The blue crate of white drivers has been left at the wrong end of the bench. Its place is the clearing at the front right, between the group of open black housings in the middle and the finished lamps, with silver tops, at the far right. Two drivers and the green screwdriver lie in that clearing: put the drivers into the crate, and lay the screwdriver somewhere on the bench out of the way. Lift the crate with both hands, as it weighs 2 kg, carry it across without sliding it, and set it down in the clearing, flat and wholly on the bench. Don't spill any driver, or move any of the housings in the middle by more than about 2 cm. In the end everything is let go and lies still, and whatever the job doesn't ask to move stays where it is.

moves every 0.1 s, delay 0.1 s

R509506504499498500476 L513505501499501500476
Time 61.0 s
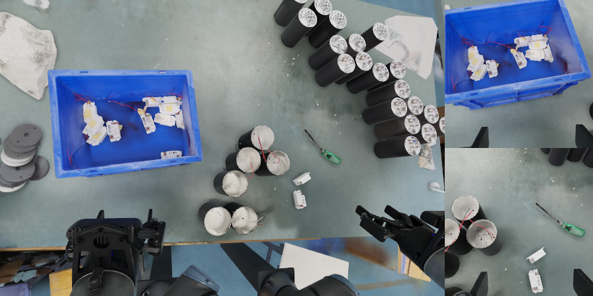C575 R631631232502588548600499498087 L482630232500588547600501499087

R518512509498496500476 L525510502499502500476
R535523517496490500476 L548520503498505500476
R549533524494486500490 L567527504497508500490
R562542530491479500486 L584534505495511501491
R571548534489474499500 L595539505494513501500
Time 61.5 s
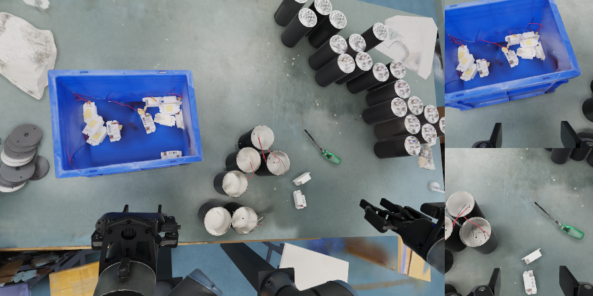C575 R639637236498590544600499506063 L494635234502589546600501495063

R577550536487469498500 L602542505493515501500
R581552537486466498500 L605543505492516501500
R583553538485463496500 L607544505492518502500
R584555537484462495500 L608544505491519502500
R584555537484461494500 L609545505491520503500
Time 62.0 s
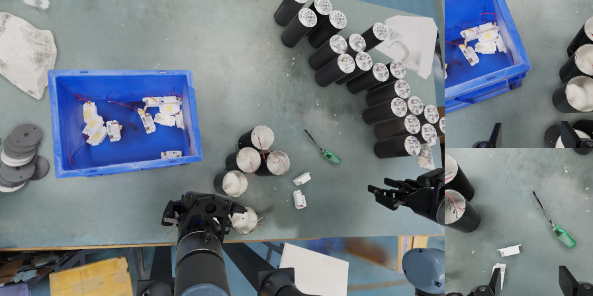C575 R662652248490595528592498539063 L525647237508592537598500478063

R584556537485460492500 L609545504490521503500
R584556538486461491500 L609544505490522504500
R584556538487462490500 L609543505491522504500
R582554537488465490500 L609544505491522505500
R581553536490467490500 L609544505491523505500
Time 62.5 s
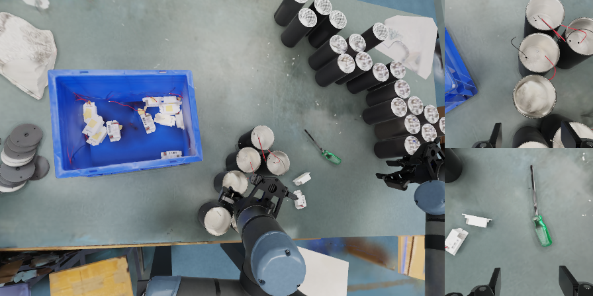C575 R687668260492599510569499573063 L557661239512596525590500457063

R573548533492472491500 L609544505491523506500
R566543530493477493500 L609544505491523506500
R554535525495483494500 L608544505492522507500
R545529521496487496500 L608544505492522507500
R531520514498492497500 L608545505493521507500
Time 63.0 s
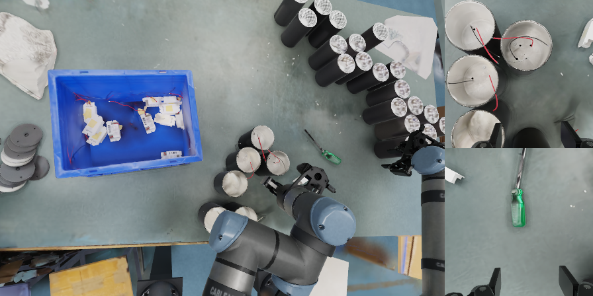C575 R706681270498600501548500588063 L590674242510599513578500437063

R519513509499495498500 L608546505493521507500
R511507505 L606551505494520507500
R505503503 L603555505494519507500
R503501501 L596564504495517507500
R502501501 L590572504495516506500
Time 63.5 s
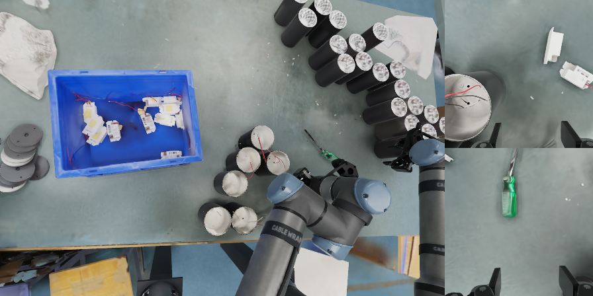C575 R711684272500600500544500590063 L621689245505600504563500422063

L573579503496514506500
L558584502497512505500
L539577501498509503500
L524568501499506502500
L514548500499503501500
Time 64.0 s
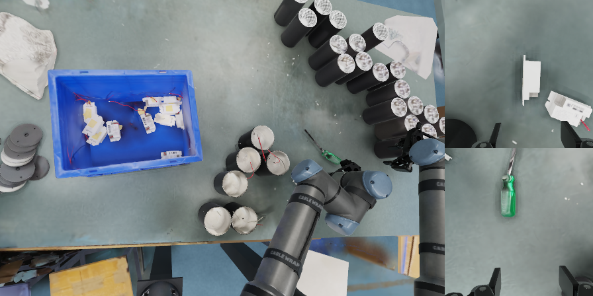C575 R711684273500600500544500590063 L639712246500600500553500415063

L507531500
L503518499
L501510499
L501505499
L501503499
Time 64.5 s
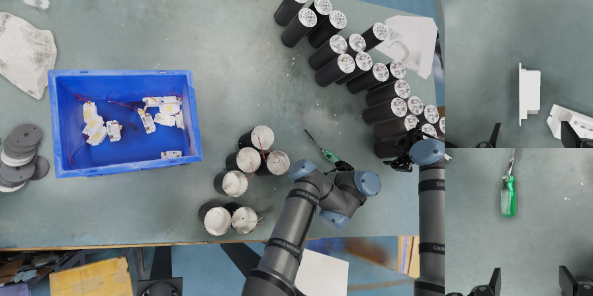C575 R711684273500600500544500590063 L641719247500600500552500414063

L501502499
hold
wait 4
L507506505
L515512509500501500500
L518518511
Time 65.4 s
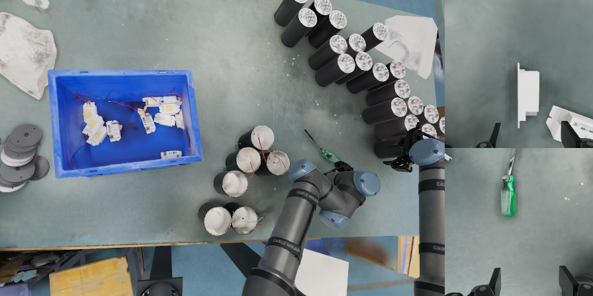C575 R711684273500600500544500590063 L642721247500600500552500414063

L519522511
L514523508
L510523505
L506523503
L504522502
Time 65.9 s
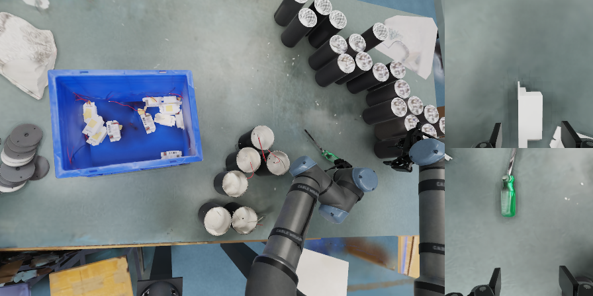C575 R711684273500600500544500590063 L646727249500600500551500414063

L502519501
L501516501
L500514500
L500511500
L500509500500501500460
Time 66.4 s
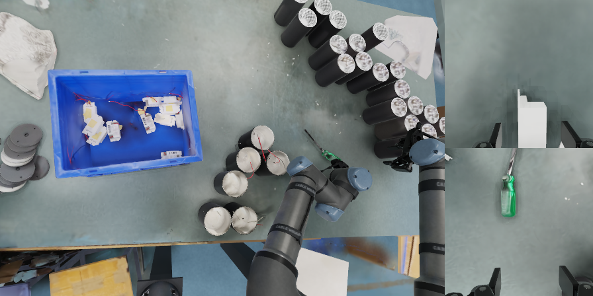C575 R711684273500600500544500590063 L647732250500600500551500414063

L500507500500501500460
L500505500500501500460
L500504500
L500502500500500500460
L499502500500500500466
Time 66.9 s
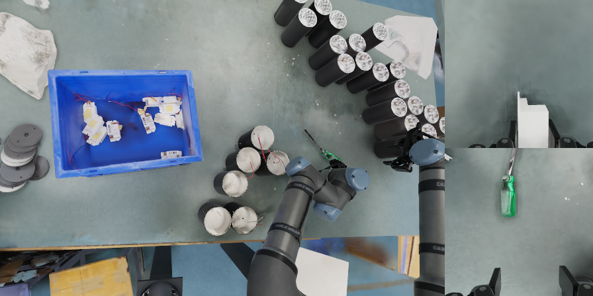C575 R711684272500600500544500590063 L647734250500600500550500414026

L499501500500500500473
L499501500500500500473
L499501499500500500473
hold
hold
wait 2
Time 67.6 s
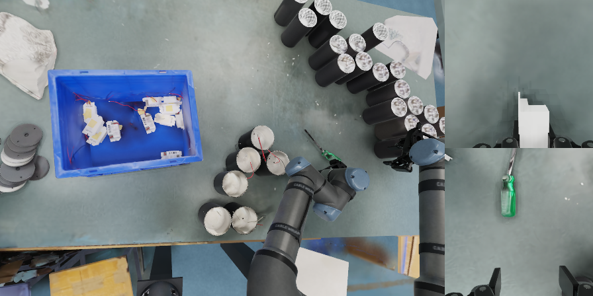C575 R711684272500600500544500590063 L647734250501600500550500414026

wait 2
L499488499
L499475499
L496451500500498501490
L495427502500496500490
L486410504501493500490
L478400506501491500490
L464398509501489500490
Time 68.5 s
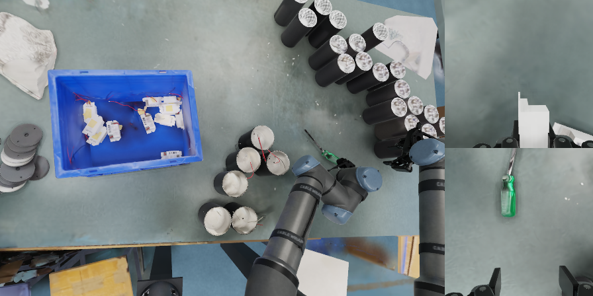C575 R711684272500600500544500590063 L645717249500600500553500415026

L454398512500488500490
R493508500 L440405514500486500490
R487517500 L429412516500485500490
R475533500 L418424518500484500490
R466546500 L410434519500483500490
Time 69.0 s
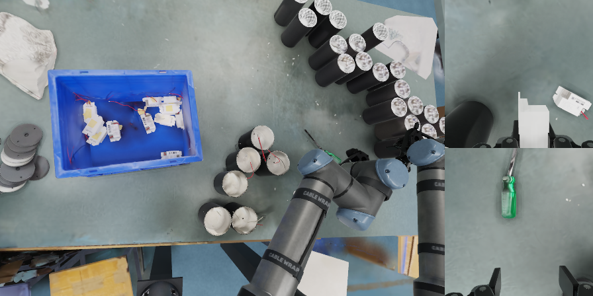C575 R709687273500600500544500590063 L629689253500600500564500424026

R458560500 L403446520500482500490
R452570500 L398455521501481500490
R455572500 L394465522501481500490
R459571499 L392472522501480500490
R471563499 L390479523500480500490
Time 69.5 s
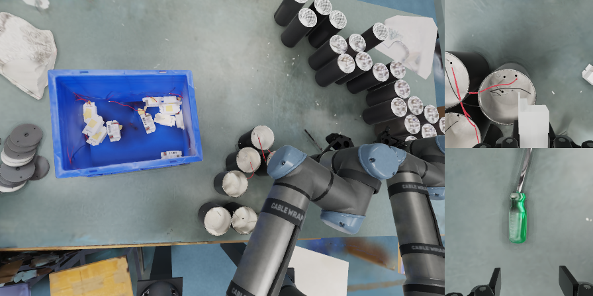C575 R696705273500600500544499590063 L599675259500600500578500437026

R481556499 L389483523500480500490
R489540499 L388486523500479500490
R494526499 L388487522500479500490
R497515499 L389488522500479500490
R498509499 L389488522500479500490
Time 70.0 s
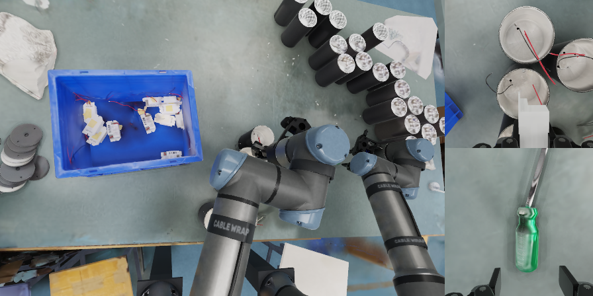C575 R692718272500600500544500590063 L566670266500600500589500455026

R499505499 L389489522500479500490
R500503499 L389489522500479500490
L388489522500480500490
L388489522500480500490
L388489522500481500490
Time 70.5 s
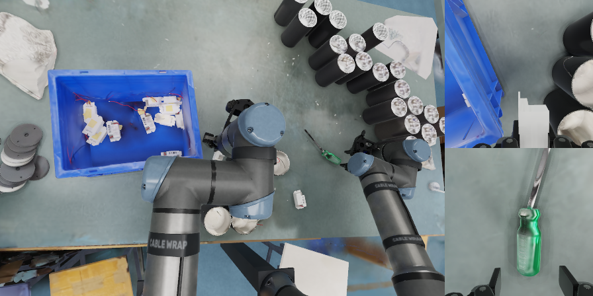C575 R692720272500600500544500590063 L532667272500600499597500476026

L388489522501481500490
L389488523501482500490
L389487523501482500490
L392500522500483500490
L395512522500484500490
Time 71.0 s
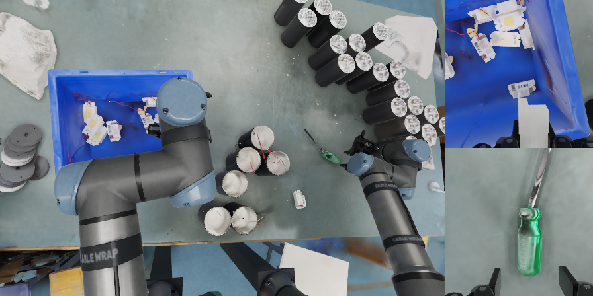C575 R692720272500600500544500590063 L499665278500600500600500495026

L411539518500485500490
L427562515500486500490
L446582511500487500490
L461597507500488500490
L473604504500490500490
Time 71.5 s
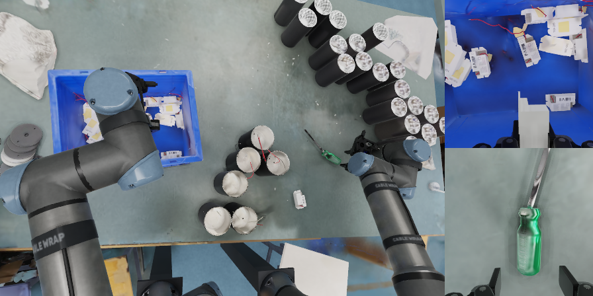C575 R692720272500600500544500590063 L476680282500600500600500510026

L481609503500493500490
L487606501500496500490
L492602500
L495592500
L497582499
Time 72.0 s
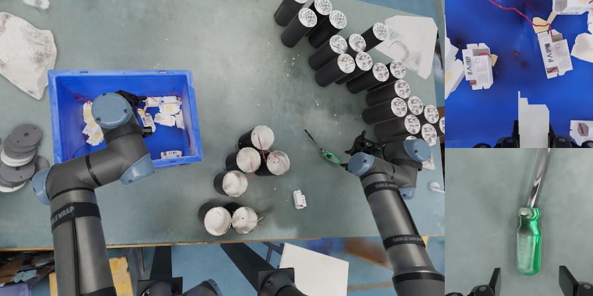C575 R692719272500600500544500590063 L471712283500600500599500515026

L498564499
L499549499
L499534499
L499524500
L499516500500499500520
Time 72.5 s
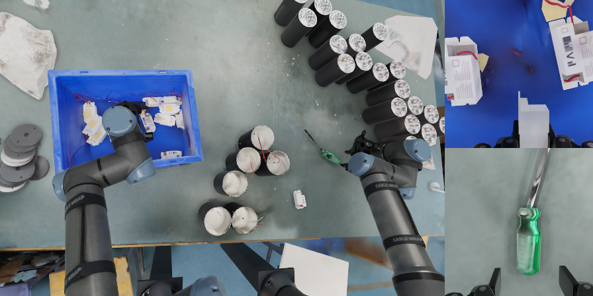C575 R692719272500600500544500590063 L471729283500600500599500515026

L499511500500499500520
L499506500500499500520
L499503500500500500520
L499501500500500500513
hold
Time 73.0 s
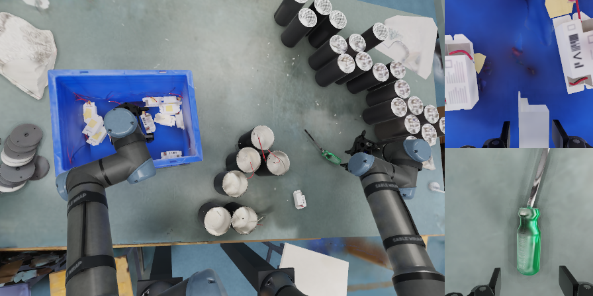C575 R692719272500600500544500590063 L471731283500600500599500516046

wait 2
R494508505500501500500 L499487500
R488515509500502500500 L500474500
R485522511500503500500 L502450499500500500518
R485527511500504500500 L503428500501500500518
R489527508 L509411497501500500518
R493526505 L514400495501500500517
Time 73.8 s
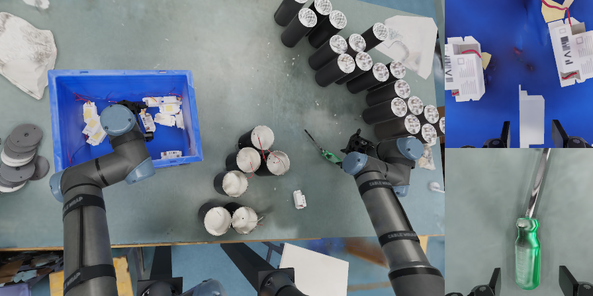C575 R688724275500600500547500589063 L471720283500600499599500516060

R496525503 L524395491
R498524501 L532394488
R499521501 L545399483
R499517500 L555404479
R499514500 L568415473
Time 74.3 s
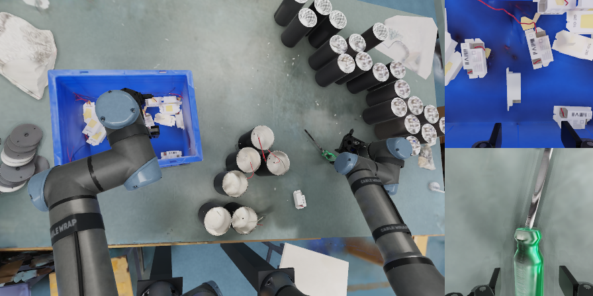C575 R687731275500600500548499588063 L480689280500600500599500516063

R500512500 L578425469
R500510500499500500460 L587440466
R500509500499500500460 L594451463
R500506500499500500460 L599465461
R500504500 L602476460
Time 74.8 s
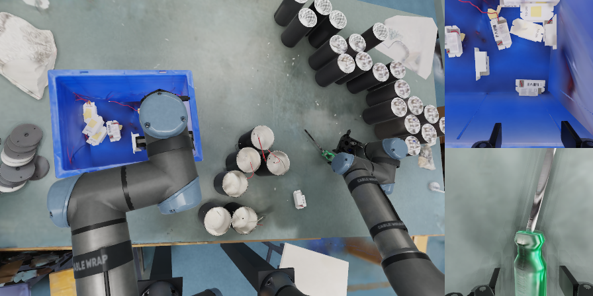C575 R687734275500600500548500588054 L505670271500600500599500516063

R500503501500500500460 L604487459
R500502501500500500460 L605496457
R500501501500500500466 L605501457500499500500
R500501500500500500466 L605504457
R500490500500500500466 L605506457
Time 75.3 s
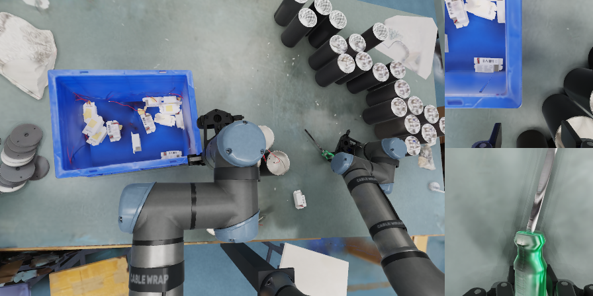C575 R687734275500600500548500588033 L537668260500600500599500516063

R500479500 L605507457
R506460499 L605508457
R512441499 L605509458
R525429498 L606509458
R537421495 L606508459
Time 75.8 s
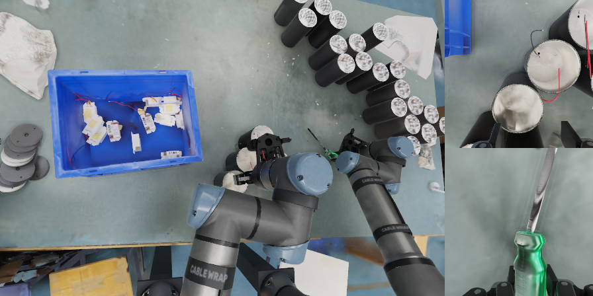C575 R689725275500600499548500588033 L568671249500600500599500517063

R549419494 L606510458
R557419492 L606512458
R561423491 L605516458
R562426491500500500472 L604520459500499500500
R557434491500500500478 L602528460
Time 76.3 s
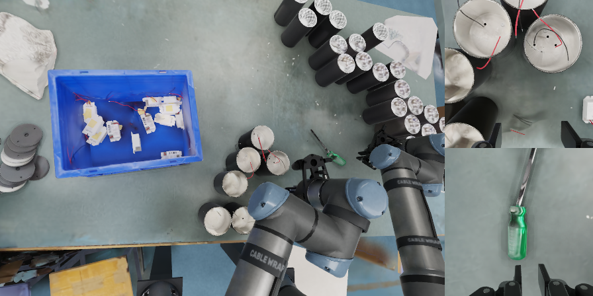C575 R704702274500600499548500588009 L600675238500600500599500517063

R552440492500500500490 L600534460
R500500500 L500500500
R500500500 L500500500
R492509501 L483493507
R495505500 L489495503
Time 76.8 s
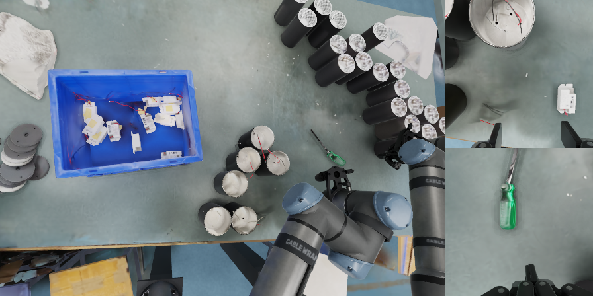C575 R712694273500600499548500588000 L613679233500600500598500517063

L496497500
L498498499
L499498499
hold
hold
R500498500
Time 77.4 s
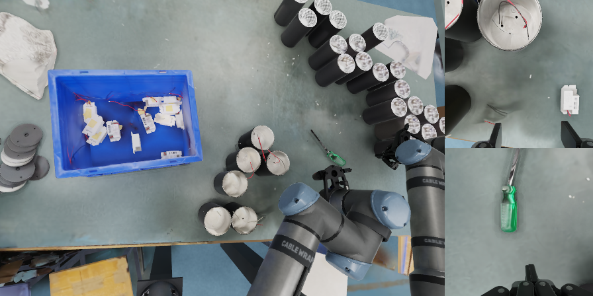C575 R711694273500600499548501588000 L612678233500600500598500517063

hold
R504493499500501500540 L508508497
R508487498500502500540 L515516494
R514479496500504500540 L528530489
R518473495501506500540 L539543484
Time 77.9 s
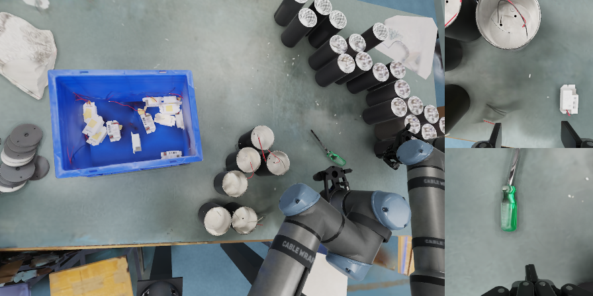C575 R712692273500600499548500588009 L614680232500600500598500517063

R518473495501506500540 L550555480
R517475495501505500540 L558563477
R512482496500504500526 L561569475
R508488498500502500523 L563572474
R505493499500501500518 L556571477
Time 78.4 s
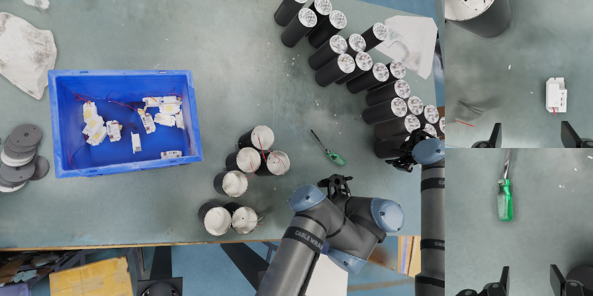C575 R717685272500600500553500585058 L630697227500600500598500517063

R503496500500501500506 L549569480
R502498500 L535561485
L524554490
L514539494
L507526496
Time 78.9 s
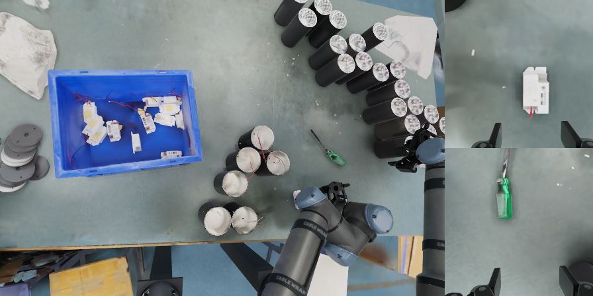C575 R717684272500600500553500585064 L642715222500600500598500517063

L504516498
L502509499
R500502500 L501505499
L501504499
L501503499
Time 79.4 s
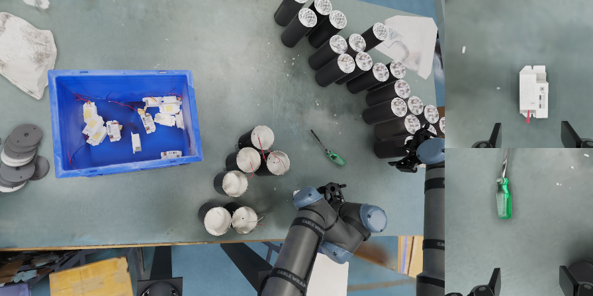C575 R718684272500600500554500584064 L643719222500600500598500517063

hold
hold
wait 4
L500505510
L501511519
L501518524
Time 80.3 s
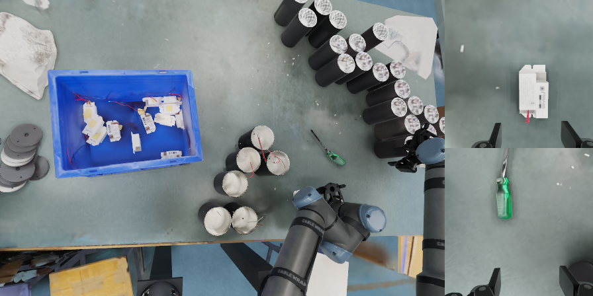C575 R718685272500600500554500584064 L643720222500600500598500517063

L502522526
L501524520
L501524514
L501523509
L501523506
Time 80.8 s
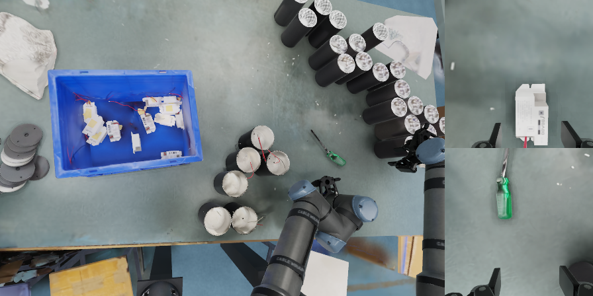C575 R718685272500600500554500584064 L643727228500600500598500517063

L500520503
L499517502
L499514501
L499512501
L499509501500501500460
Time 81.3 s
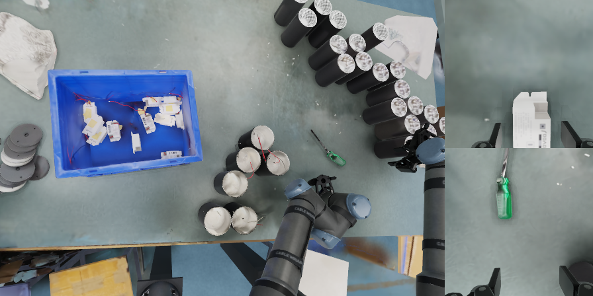C575 R718685272500600500554500584064 L643732229500600500598500517063

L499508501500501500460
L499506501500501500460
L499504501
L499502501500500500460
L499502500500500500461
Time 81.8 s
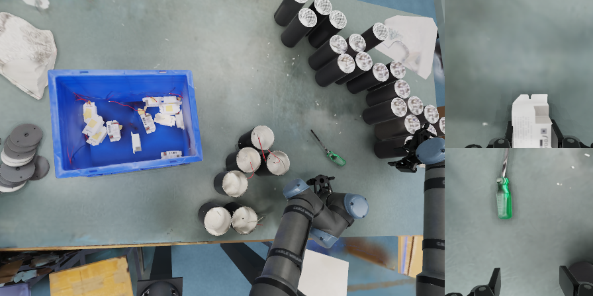C575 R717685271500600500554500584064 L643733229500600500599500516039

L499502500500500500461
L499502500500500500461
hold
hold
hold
